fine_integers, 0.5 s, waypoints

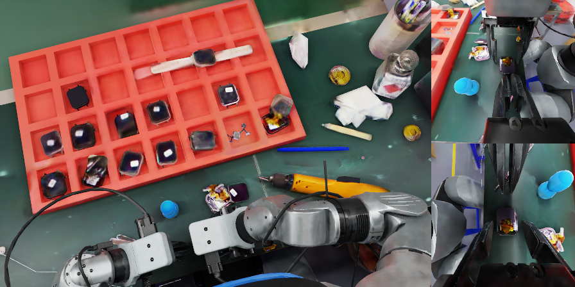R 140 9 19, 0 54 -84, 100 -1 -1, 46. L 138 62 42, 2 -82 -57, -100 -3 2, 4. Camera 102 14 716, 29 -8 -96, -26 -97 0
13994,872,1921,-19045,-18874,-5517,4581,13794,6237,4160,16759,-16069,8540,389

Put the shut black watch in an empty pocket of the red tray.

13953,852,1692,-19041,-19000,-5448,3805,13793,6261,4183,16755,-16064,8544,336
